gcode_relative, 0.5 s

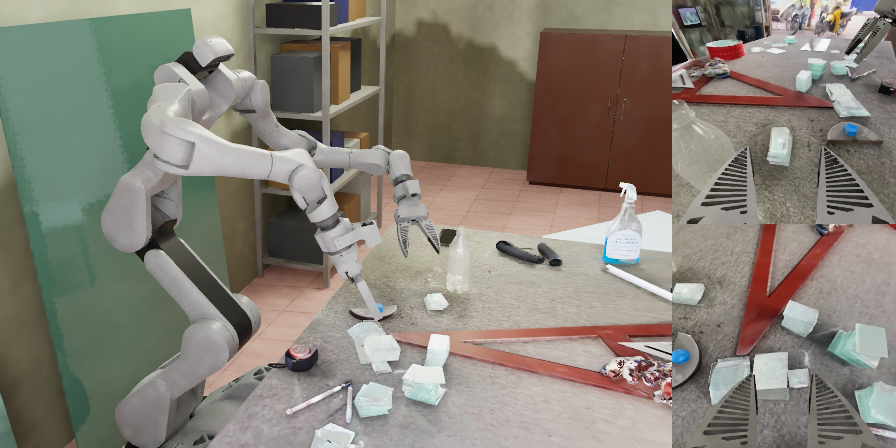R 537 -200 144, 39 17 -90, 48 -88 4, 72. L 556 229 128, 43 -71 -57, -87 -50 -3, 89. Camera 970 -1670 916, -32 88 -34, 94 34 0

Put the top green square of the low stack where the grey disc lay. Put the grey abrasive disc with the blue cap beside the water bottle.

T1 G91 G1 X13.5 Y-125.4 Z-21.7 A5.1 B-9.1 C-26.2 S72.8
T2 G91 G1 X-22.4 Y-46.5 Z0.1 A8.8 B6.1 C-25.4 S88.3
